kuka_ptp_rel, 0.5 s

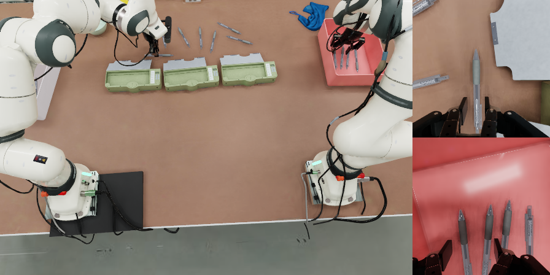R joints -4 33 -13 -115 14 146 -14, 571 -695 30, 0 0 -100, -22 -98 0, 64. L joints -17 47 -15 -90 16 135 55, 616 197 28, 0 0 -100, -100 7 0, 29. Camera -247 -3 1105, 35 -2 -94, -5 -100 0

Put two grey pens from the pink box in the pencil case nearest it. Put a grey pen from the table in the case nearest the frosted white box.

R: PTP_REL {A1 -0.19, A2 1.70, A3 0.17, A4 0.65, A5 0.95, A6 0.98, A7 0.06}
R: GRIP(63.9)
L: PTP_REL {A1 -0.18, A2 1.87, A3 0.70, A4 0.81, A5 0.12, A6 1.17, A7 0.28}
L: GRIP(29.8)
